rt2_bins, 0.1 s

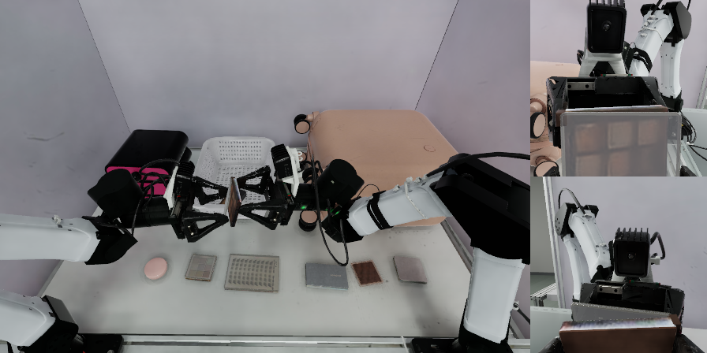R 196 49 309, -22 94 25, 97 23 -1, 67. L 190 85 290, 5 -99 10, -100 -4 6, 69. Camera -166 0 682, 75 1 -67, 1 -100 0

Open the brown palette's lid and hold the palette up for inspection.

0 128 128 128 128 128 128 108 129 129 128 127 129 122 78
